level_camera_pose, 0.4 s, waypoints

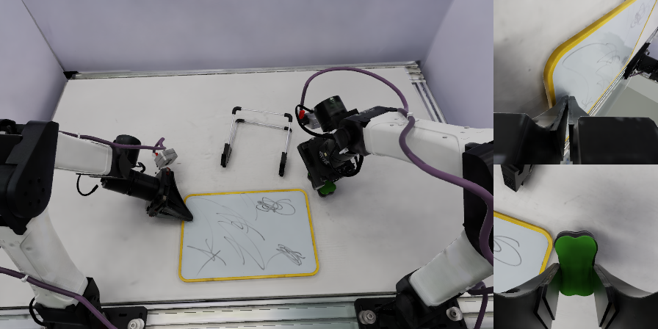R 162 663 420, -15 93 33, 91 0 41, 32. L -155 704 357, 79 61 0, 61 -79 6, 0. Camera 719, -2 82 58, 100 2 0
R541666355485593533591500541032 L461676339579561500561421506000

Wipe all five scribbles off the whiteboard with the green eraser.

R533666338481594529585500553000 L462678340579561502561421504000
